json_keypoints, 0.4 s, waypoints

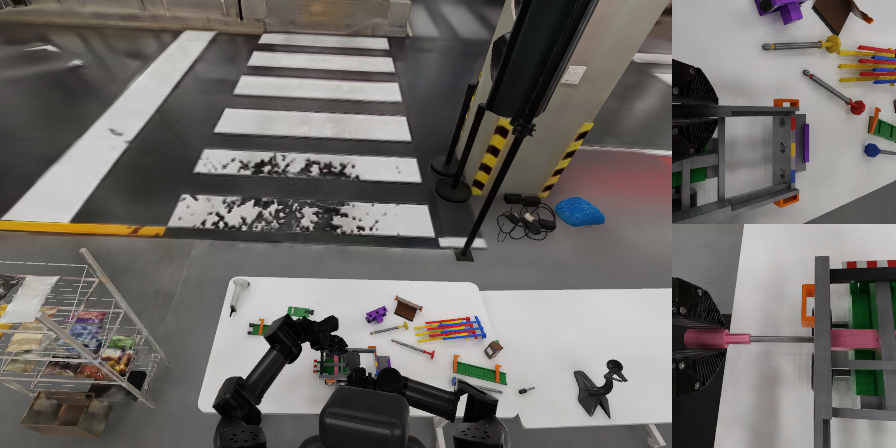R 273 21 58, 0 26 -97, -2 -97 -26, 17. L 479 -7 85, -1 -71 -70, -100 2 0, 12. Camera -95 78 1398, 69 -4 -72, -2 -100 3
{"right": {"points": [272.6, -9.9, 173.8, 273.2, 39.1, 62.7, 272.6, 3.5, 53.1]}, "left": {"points": [480.9, 78.0, 169.7, 463.1, -7.1, 85.4, 495.4, -7.7, 85.3]}}

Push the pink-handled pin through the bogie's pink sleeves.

{"right": {"points": [287.3, -10.0, 174.7, 288.2, 31.1, 61.5, 287.9, 11.8, 56.3]}, "left": {"points": [480.8, 77.7, 169.7, 469.2, -7.5, 85.4, 489.2, -7.8, 85.3]}}
